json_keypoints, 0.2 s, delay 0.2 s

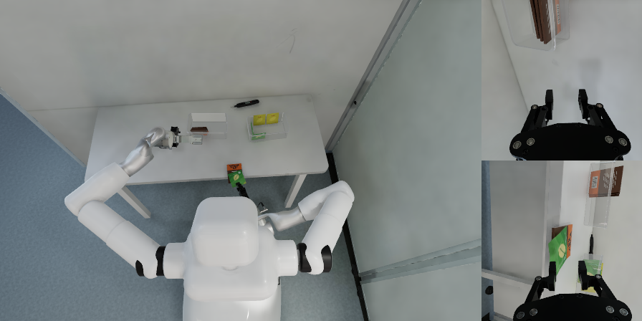R 362 -25 44, 87 36 -35, 32 13 94, 28. L 566 251 170, 56 -5 -83, -82 7 -56, 31. Camera -126 -22 1251, 46 -1 -89, -2 -100 0
{"right": {"points": [258.4, -67.2, 85.6, 354.8, -27.7, 21.4, 370.1, -21.3, 66.0]}, "left": {"points": [498.6, 257.8, 269.3, 544.6, 253.2, 155.6, 586.7, 249.7, 184.3]}}

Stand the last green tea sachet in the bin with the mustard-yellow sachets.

{"right": {"points": [252.3, -69.8, 81.3, 349.1, -30.5, 17.5, 364.4, -24.4, 62.6]}, "left": {"points": [498.5, 257.8, 269.2, 544.5, 253.2, 155.6, 586.6, 249.6, 184.2]}}
